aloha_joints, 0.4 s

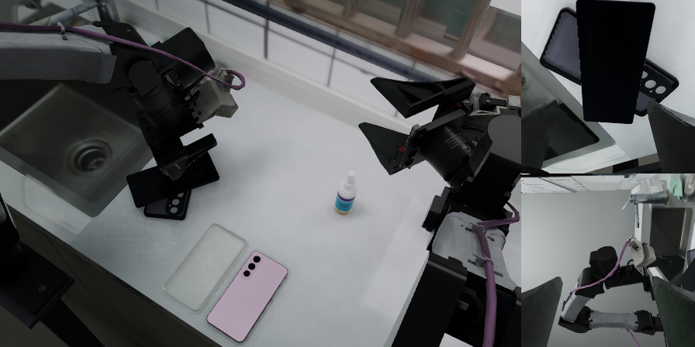R joints 5 102 61 40 -57 90, 423 -114 264, 48 88 0, -1 0 -100, 87. L joints -24 96 69 -49 -1 8, 293 190 78, 22 -8 -97, -52 -85 -5, 86. Camera -59 -235 769, 48 31 -82, 55 -84 0
[-0.411, 1.681, 1.207, -0.860, -0.010, 0.146, 0.99, 0.082, 1.776, 1.072, 0.702, -0.990, 1.578, 1.00]

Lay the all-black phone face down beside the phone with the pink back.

[-0.416, 1.713, 1.166, -0.836, 0.015, 0.165, 1.00, 0.082, 1.776, 1.072, 0.702, -0.990, 1.578, 1.00]
